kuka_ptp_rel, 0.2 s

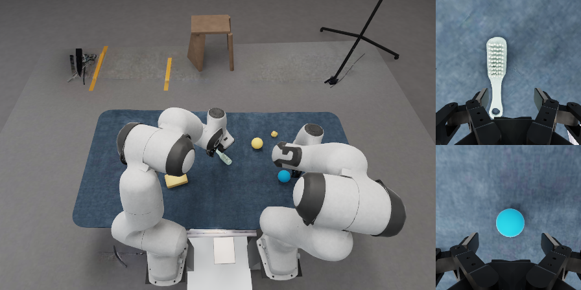R joints -13 -18 -5 -168 -3 150 30, 322 -348 136, 1 0 -100, -100 -1 -1, 85. L joints -17 19 -10 -133 6 151 59, 463 8 77, 0 0 -100, -69 73 0, 64. Camera -166 30 1181, 52 -2 -86, -4 -100 0

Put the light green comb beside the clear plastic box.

R: GRIP(84.6)
L: PTP_REL {A1 -2.45, A2 3.85, A3 -0.16, A4 3.30, A5 1.39, A6 0.38, A7 -1.83}
